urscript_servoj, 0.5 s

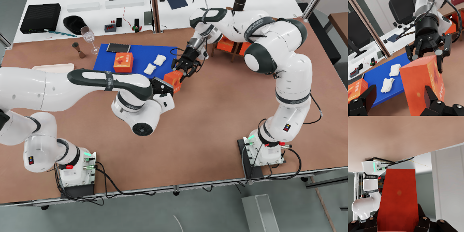R joints -131 -24 157 -110 68 78 42, 307 -70 282, -77 58 -27, -61 -79 3, 50. L joints -84 -7 0 -136 80 122 -96, 247 9 341, 86 -23 -45, -42 -83 -38, 77. Camera -320 -10 1136, 43 -3 -90, -10 -99 -2
servoj([-2.2853, -0.4255, 2.7366, -1.9125, 1.1947, 1.3548, 0.7301]) # right
rq_move(112) # right
servoj([-1.4626, -0.1220, -0.0034, -2.3783, 1.3929, 2.1358, -1.6784]) # left
rq_move(33) # left

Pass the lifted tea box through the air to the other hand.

servoj([-2.1895, -0.4474, 2.6242, -1.9084, 1.2275, 1.3163, 0.7212]) # right
rq_move(226) # right
servoj([-1.4463, -0.1224, -0.0186, -2.3777, 1.3899, 2.1366, -1.6795]) # left
rq_move(32) # left
